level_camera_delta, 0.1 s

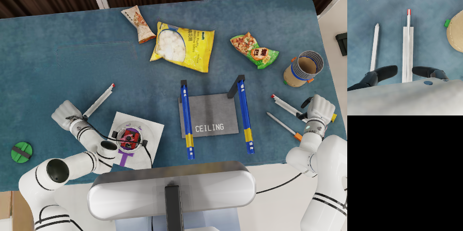R 469 1066 266, -29 94 19, 57 0 82, 23, tips 2 100 118, -13 122 146, -18 69 92, -34 75 80, -50 77 69. L -344 1077 255, 23 94 26, -75 0 66, 21, tips -2 99 116, 17 120 145, 21 69 88, 37 74 78, 53 78 69. Camera 1119, 0 97 23, 100 0 0

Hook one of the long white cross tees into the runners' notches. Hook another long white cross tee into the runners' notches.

R503506500499502500498t500499501i500500500 L500500500500500500499t500500500i500500500m500500500
